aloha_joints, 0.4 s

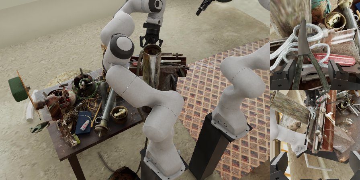R joints -97 58 97 -95 1 74 -83, 450 -332 449, -26 81 -52, 65 -25 -72, 85. L joints -150 -63 85 -92 49 50 112, 427 34 305, -42 45 -79, 72 69 1, 45. Camera -470 640 1150, 59 -34 -73, -50 -86 -1
[-2.621, -1.092, 1.484, -1.603, 0.857, 0.879, 1.949, 0.53, -1.687, 1.009, 1.698, -1.651, 0.020, 1.286, -1.454, 0.99]

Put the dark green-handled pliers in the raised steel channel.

[-2.632, -1.091, 1.474, -1.592, 0.854, 0.874, 1.941, 0.53, -1.687, 1.009, 1.698, -1.651, 0.020, 1.286, -1.454, 1.00]
